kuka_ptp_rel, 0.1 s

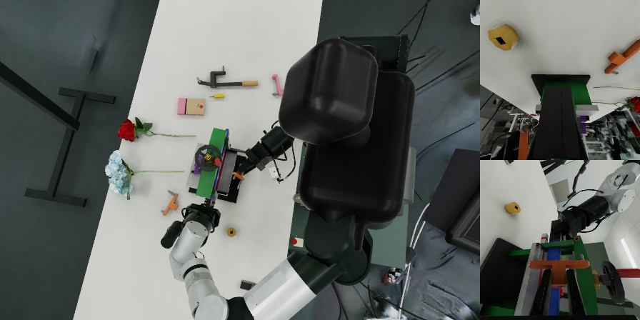R joints 0 -29 45 -107 -168 6 27, 232 29 188, 61 77 -20, 27 3 96, 20. L joints -73 71 -91 -93 117 31 -17, 325 179 147, -1 -50 -87, 100 -1 -1, 22. Camera 198 234 1250, 5 -22 -97, -98 -22 0

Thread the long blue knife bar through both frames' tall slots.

R: GRIP(0.0)
L: PTP_REL {A1 -0.44, A2 -0.48, A3 -0.37, A4 -0.07, A5 -0.50, A6 -0.24, A7 -0.93}
L: GRIP(0.0)
